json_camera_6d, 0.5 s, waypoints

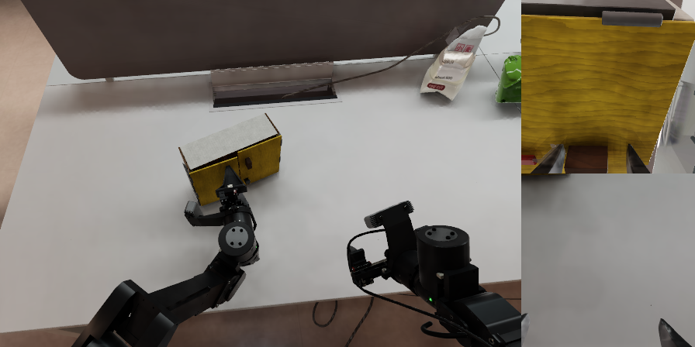R 212 129 630, -25 -21 95, 94 -27 19, 87. L -67 6 725, -20 -85 49, -4 -49 -87, 41. Camera 748, 0 -51 -86
{"right": {"position": [0.212, 0.129, 0.630], "rotation": [-0.219, -0.939, -0.265, 0.943, -0.273, 0.190], "gripper": 0.087}, "left": {"position": [-0.067, 0.006, 0.725], "rotation": [-0.980, 0.190, -0.066, -0.036, -0.491, -0.871], "gripper": 0.041}}

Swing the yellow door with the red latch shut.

{"right": {"position": [0.211, 0.097, 0.611], "rotation": [-0.198, -0.900, -0.388, 0.944, -0.281, 0.170], "gripper": 0.088}, "left": {"position": [-0.074, 0.000, 0.736], "rotation": [-0.966, 0.236, -0.106, -0.027, -0.501, -0.865], "gripper": 0.042}}
